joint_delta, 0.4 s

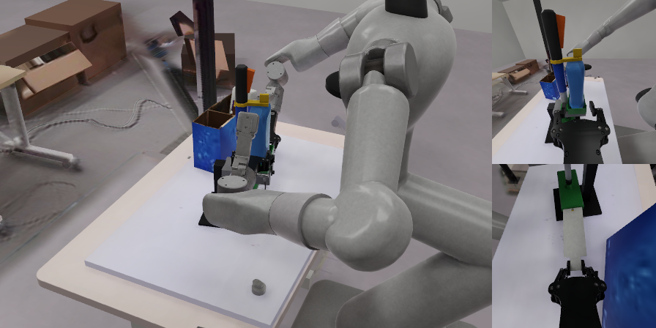R joints 56 47 -95 -61 33 -17 56, 391 -195 50, -10 65 -75, 99 14 -1, 26. L joints 19 63 17 -110 -42 -16 -47, 284 115 250, 24 -95 -17, -97 -25 0, 59. Camera -165 1132 935, 35 -76 -54, -91 -42 0

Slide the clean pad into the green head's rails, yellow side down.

R505484499503497505504474 L500500500500500500500501
